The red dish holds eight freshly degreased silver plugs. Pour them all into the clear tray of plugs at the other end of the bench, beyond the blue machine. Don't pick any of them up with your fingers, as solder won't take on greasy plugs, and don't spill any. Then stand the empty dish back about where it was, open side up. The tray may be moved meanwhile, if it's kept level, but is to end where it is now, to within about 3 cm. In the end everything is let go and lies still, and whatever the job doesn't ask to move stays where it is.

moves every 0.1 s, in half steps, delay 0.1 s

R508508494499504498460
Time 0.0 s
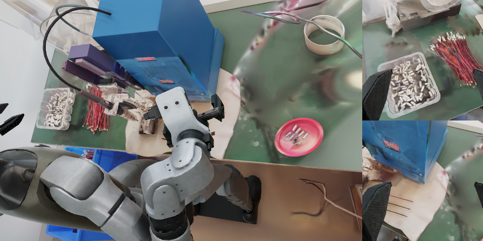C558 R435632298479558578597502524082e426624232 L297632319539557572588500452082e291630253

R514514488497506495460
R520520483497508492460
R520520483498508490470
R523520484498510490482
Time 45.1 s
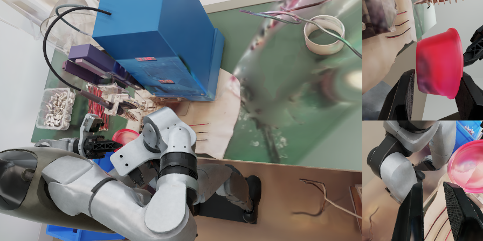C558 R398649275435574481448475582019e440600244 L375660290599514499513403482035e306643257

L529492482489508488500
L527490483490508490500
L524490486493508490500
L523490484493508490500
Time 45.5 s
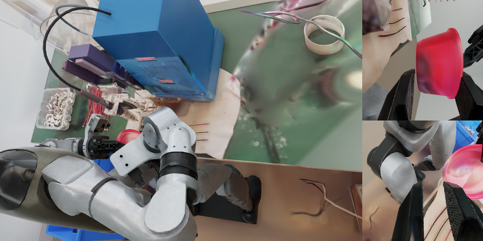C558 R398649275435574481448475582019e440600244 L378660289599510497510402486035e308644257

L522490482493508490500
L523490484493506490500
L521490485493506490500
L522490487493506490500
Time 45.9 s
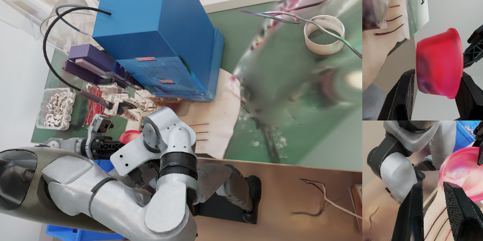C558 R398649275435574481448475582019e440600244 L380661288600508495508401488035e309645258

L521490488494506492500
L520490486494506492500
L520490486494506492500
L521488485494508492500
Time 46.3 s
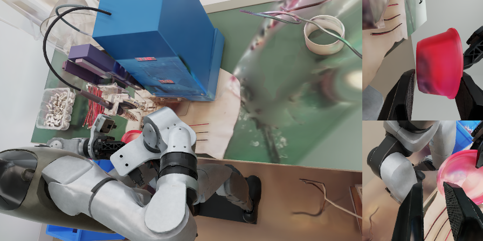C558 R398649275435574481448475582019e440600244 L382661288600506495506401491035e311646258

L521488485494508492500
L519490485494506492500
L519488485494506492500
L521488485496506491500
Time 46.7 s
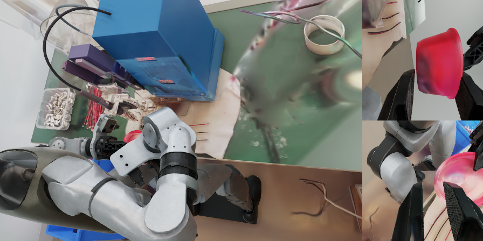C558 R398649275435574481448475582019e440600244 L383661288600505494505400492035e312646259

L521488485496506491500
L517488486497506492500
L514488488497506492500
L514488488498506494500
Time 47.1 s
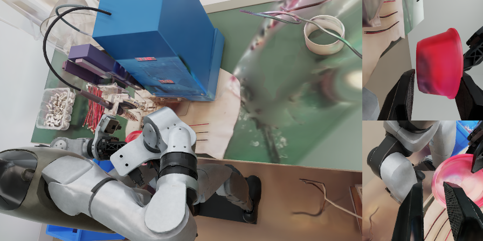C558 R398649275435574481448475582019e440600244 L384661287600504493504400494035e312646259

L512488486498506494500
L512486486498506494500
L508490490498504494500
L505492494
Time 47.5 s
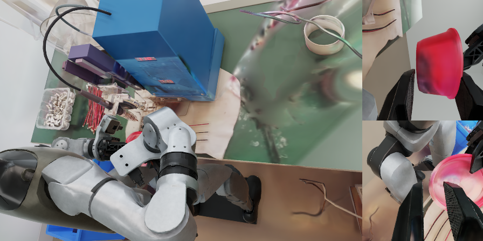C558 R398649275435574481448475582019e440600244 L385660286600503492502400494035e313646259

L503494498
hold
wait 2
R499506498501500502506
R499512498501498502506
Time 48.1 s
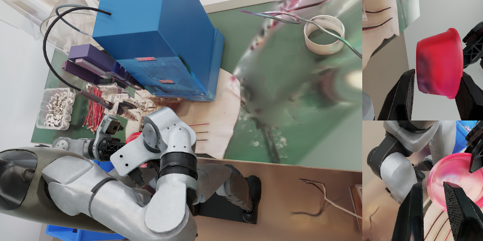C558 R398650275435574481448475582020e440601244 L386660286600501491500400494035e313646259

R499516498
R499516498500496500500
R499514496
R498514497
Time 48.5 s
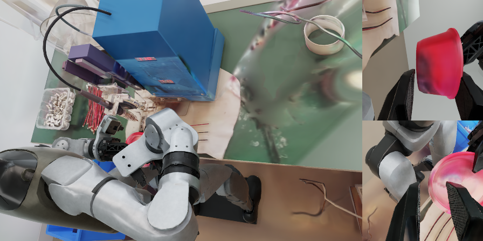C558 R397652275435573481447474581024e440602244 L386660286600501491500400495035e313646259

R499512498
R498512501
R497512500
R497512500500498500500
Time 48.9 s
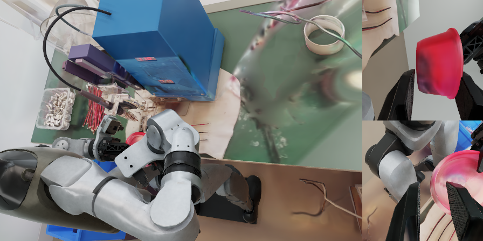C558 R397653275435573480447474581024e440603245 L386660286600501491500400495035e313646259

R497514500
R500510500
R499510498
R500510500
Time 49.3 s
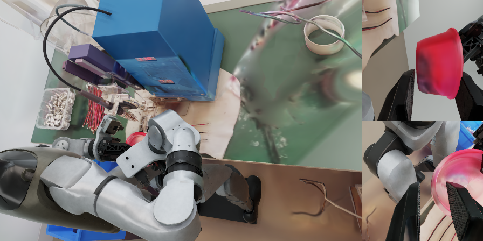C558 R397655275435573480446474580024e440605246 L386660286600501491500400495035e313646259

R498512501
R498512501
R497508500
R499506498
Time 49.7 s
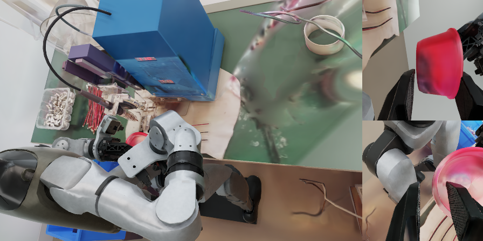C558 R396657275435573480446474580024e440606246 L386660286600501491500400495035e313646259

hold
hold
hold
hold
R501500502500500500475
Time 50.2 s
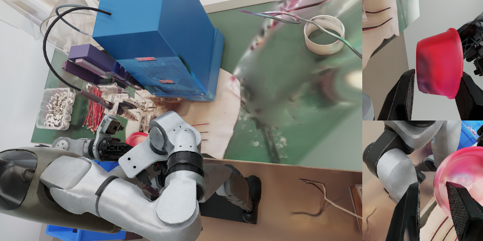C558 R396657275435573480446474580024e440606246 L386660286600501491500400495035e313646259

R501500502500500500475
R502500499497498500488
R502502499496500498492
R502502499497502500492
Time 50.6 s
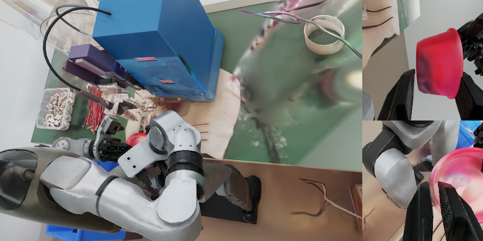C558 R396657275434573480446473580008e440607246 L386660285600501491501400495035e313646259

R502500499497502500492
hold
hold
hold
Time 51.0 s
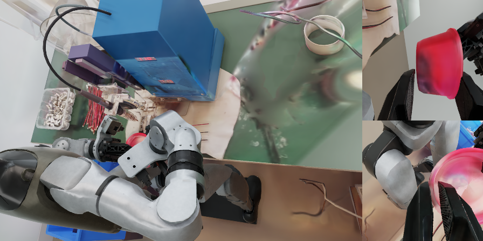C558 R396657275434573480446473580008e440607246 L386660285600501490501400495035e313646259

hold
L500498500500500500528
L500498500500500500528
R497498500503498500494 L499502498500502503518
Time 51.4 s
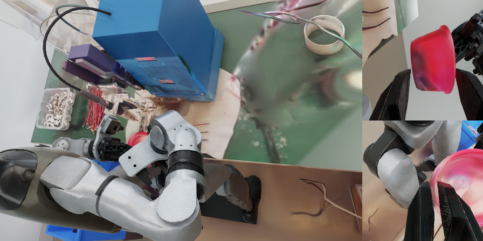C558 R397657275435573479447476581007e440606246 L386659286600499491499400495051e313647259

R496498501504498502494 L499506498
R496498501504498502494 L500504500
hold
hold
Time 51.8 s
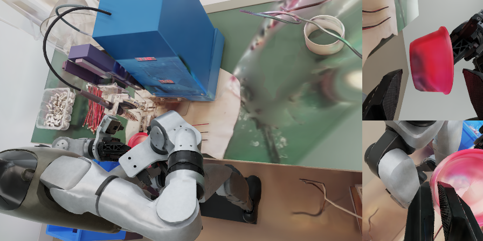C558 R397657275435573479446476581007e440606246 L386659286600500490500400495061e313647260

hold
hold
R510500500500502500494 L488502501
R522500500500506500494 L477500502
R533502502500514500494 L467498501
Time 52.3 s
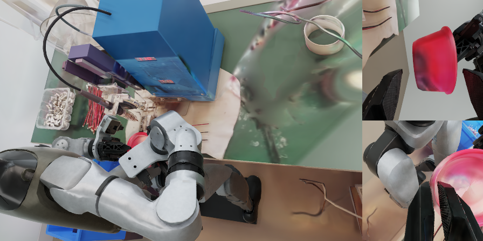C558 R397657275435573480446475581007e440606245 L385659286600501490500400495061e313646260

R536500502501520502494 L467498501
R533500506501526502494 L467494501
R535500508501530502494 L467494501
R534502510501534502494 L466494500
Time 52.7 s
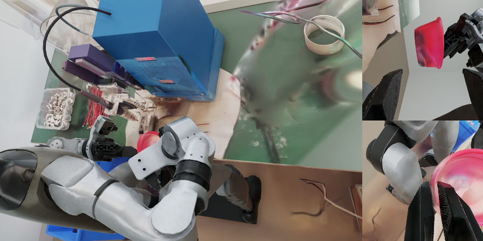C558 R403658274433573487456475586007e439605242 L379659286599501490500400495061e309645260

R535502512501536502494 L466494500
R535502512501538502494 L466494500
R535502512501540502494 L466492500
R536504514501542502494 L466492500
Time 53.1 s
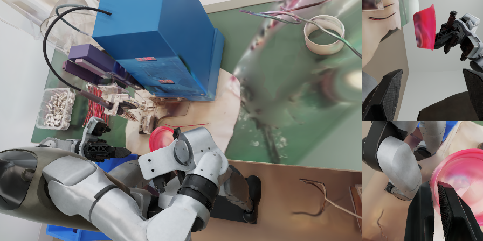C558 R409659275431573501475475594007e437605237 L374659286599501490500400495061e304643259

R536504514503544500494 L464492498
R538504513501544502494 L463492499
R537504511500544500494 L464492501
R540504511500542500494 L467494501
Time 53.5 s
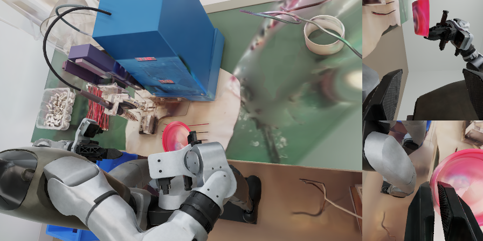C558 R414660276433572519499474597007e434605232 L368658285599500490500400496061e300640258

R538504510498542501494 L471494501
R540506511498542501494 L481498501
R540506509498544501494 L490500502
R540506509498542501494 L494502502
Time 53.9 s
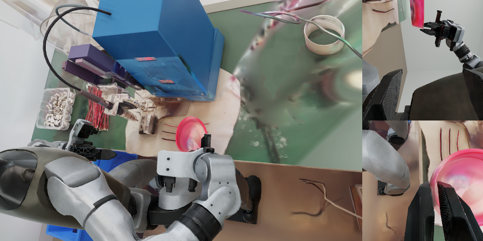C558 R420661278439571534521474594007e432605229 L364656285599499490499400496061e298638258

R541506506498542501494 L494504502
R542506507498540501494e483510483 L494504502
R542506505498540501494e483510483 L494504502
R542506505498540501494 L497504502
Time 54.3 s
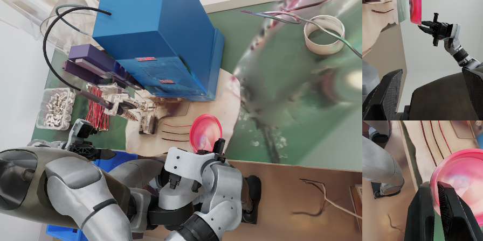C558 R426662279447571547543474587007e429606226 L364656285599499490499400496061e297638258

R542504505498538501494
R541504503498538501494
R541504503498538501494
R541504503498538501494
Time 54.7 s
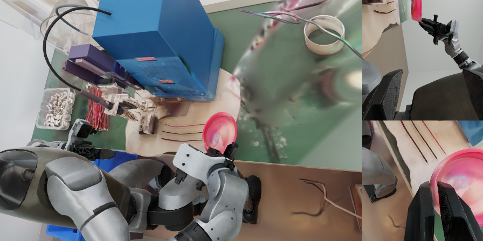C558 R432663280458570557560474576007e427607224 L364657285600500490500400495061e297638258

R541504503498536501494
R541502503498536501494
R541502503498536501494
R541502503498536501494
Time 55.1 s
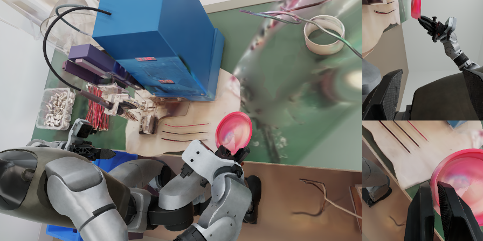C558 R438663281469570564574475562007e426608223 L364657285600500490500400495061e297638258

R541502503498534501494
R543500502498534501494
R542500500498534501494
R542498500498534501494
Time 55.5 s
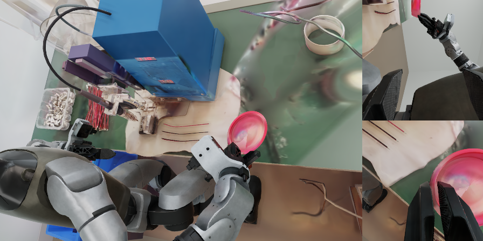C558 R444664282481570569584475547007e425608223 L364657285600500490500400495061e297638258

R542498500498534501494
R542498500498532501494
R542498500498532501494
R542500500498532501494
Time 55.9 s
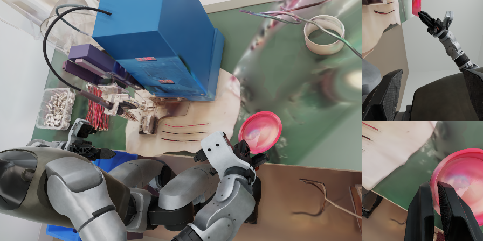C558 R450664283494570571592476532007e425608222 L364657285600500490500400495061e297638258

R541498503498530501494
R541500503498530501494
R541500503498528501494
R530500501500520500494
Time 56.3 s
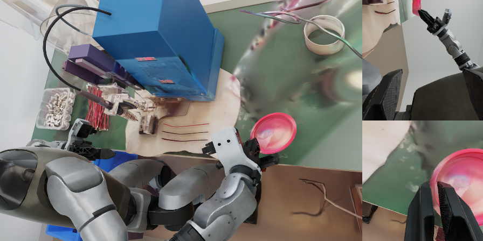C558 R456664284505570571596477515007e425608223 L364657285600500490500400495061e297638258

R527502501499518498494e498512501
R530504498499520498494
R529504497497518500494
R527506496496514498494
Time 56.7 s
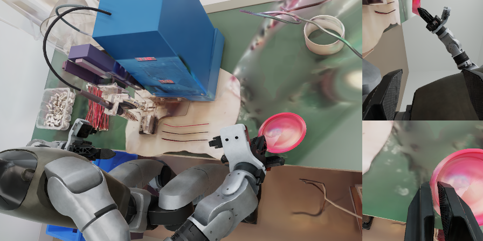C558 R459665285512570571597478505007e425610224 L364657285600500490500400495061e297638258

R527508496497516500494
R526508499499516498494
R518508495497512500494
R515510494497510500494
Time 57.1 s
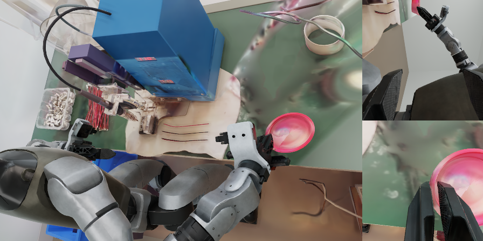C558 R463666286518570569597477497007e426612225 L364657285600500490500400495061e297638258

R514512495498508501494
R514512495498508501494
R513512494498508501494
R511512492497508500494
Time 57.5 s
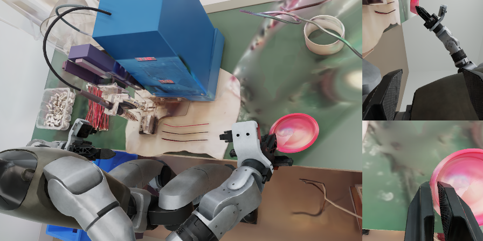C558 R464667286520570569597478494007e426613226 L364657285600500490500400495061e297638258

R510508493497506500494
R507508493
R505510494
R507510495497504500494
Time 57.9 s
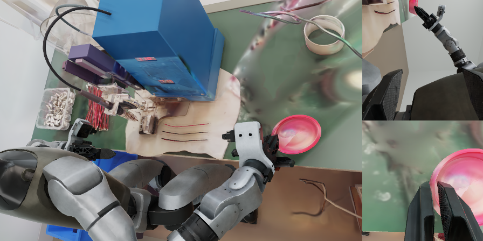C558 R465669286522570568597478492007e426614226 L364657285600500490500400495061e297638258

R508510494
R508510494
R507512493
R507512493499504498494
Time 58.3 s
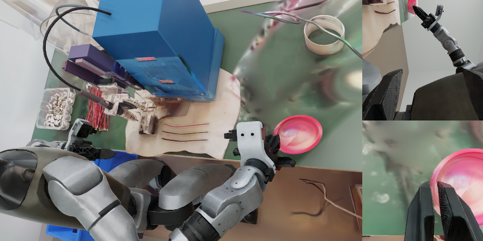C558 R465670286522570568597479490007e427615227 L364657285600500490500400495061e297638258

R505506494
R505506494
R507508495
R507510495
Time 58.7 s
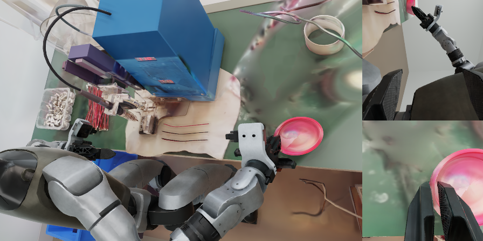C558 R466671286523570568597479488007e426616227 L364657285600500490500400495061e297638258

R505508494
R503506493
R501504492
R501504492
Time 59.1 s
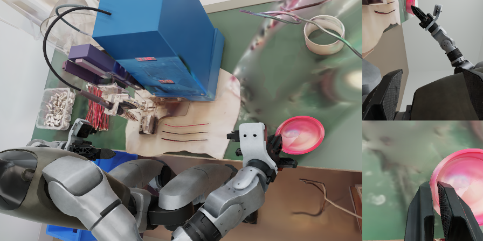C558 R466672287524569568597478488007e426617227 L364657285600500490500400495061e297638258

R501504492
R501504492
R501504492
R501504492
R501504494
R501504494
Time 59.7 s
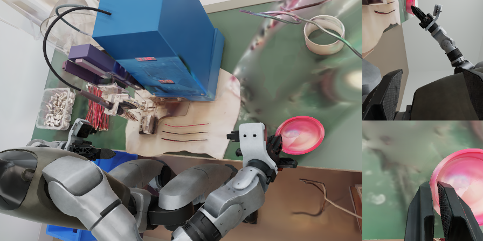C558 R466672286524569568597478489007e426617227 L364657285600500490500400495061e297638258

R501504494
R501504494
R501504494
R500502497
R500502497498500501520
R500502497498500501520
R501496504502500499514
R498492511
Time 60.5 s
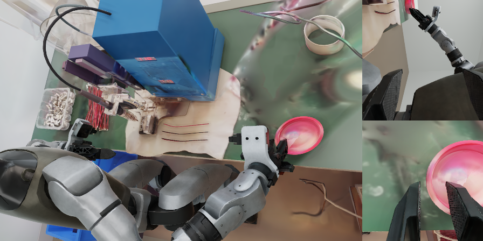C558 R467673284524571566597479488024e426617227 L364657285600500490500400495061e297638258

R498492511
R499494508
R499496506
R501496504
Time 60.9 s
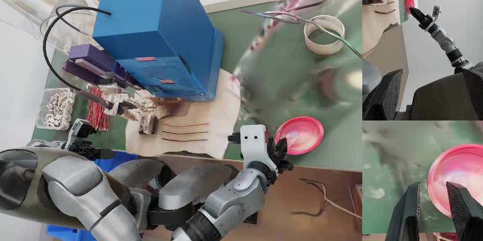C558 R466673285524571566597478488025e426617227 L364657285600500490500400495061e297638258

hold
R498488501
R496476501
R496466498
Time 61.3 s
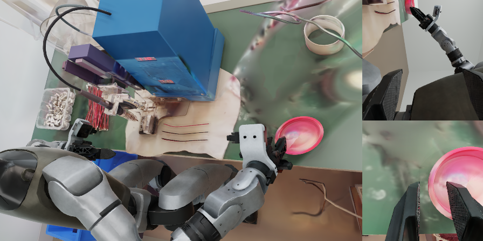C558 R466672285524571567597478489025e426616227 L364657285600500490500400495061e297638258

R496464498
R495466493
R494466492
R494466487
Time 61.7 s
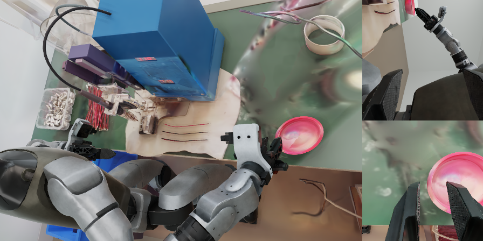C558 R465667284524571567597477490025e425612224 L364657285600500490500400495061e297638258

R495468486
R494468485
R494470485
R493470483
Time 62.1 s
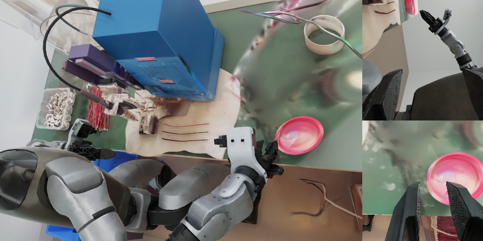C558 R463662281524571567597477490025e424608221 L364657285600500490500400495061e297638258

R496468483
R498478490
R501488494
R502496496
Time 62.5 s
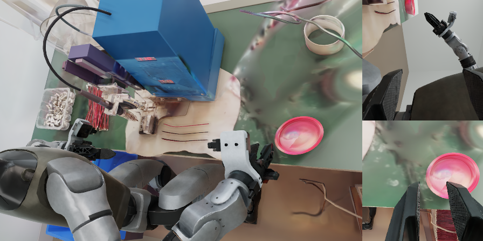C558 R462657279524570567597477490025e422605219 L364657285600500490500400495061e297638258

R504498495
R504498495
R504500495
R502500496
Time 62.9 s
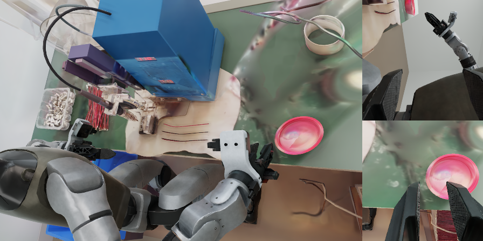C558 R462657279524570567597477489025e422605219 L364657285600500490500400495061e297638258

R502500496
hold
hold
hold
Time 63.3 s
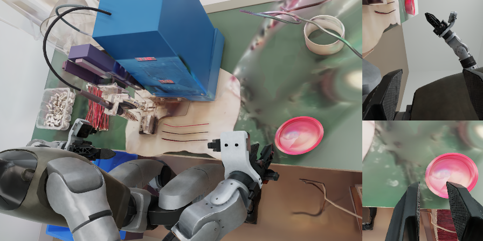C558 R462657279524570567597478489025e422604219 L364657285600500490500400495061e297638258

hold
hold
hold
hold
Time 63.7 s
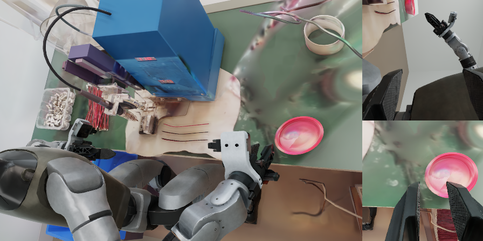C558 R462657279524570567597478489025e422604219 L364657285600500490500400495061e297638258

hold
hold
hold
hold
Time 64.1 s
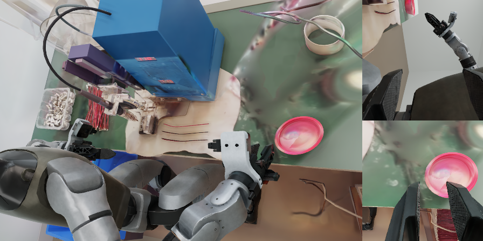C558 R462657279524570567597478489025e422604219 L364657285600500490500400495061e297638258

hold
hold
hold
hold
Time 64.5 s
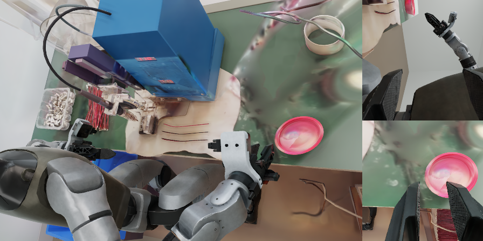C558 R462657279524570567597478489025e422604219 L364657285600500490500400495061e297638258

done
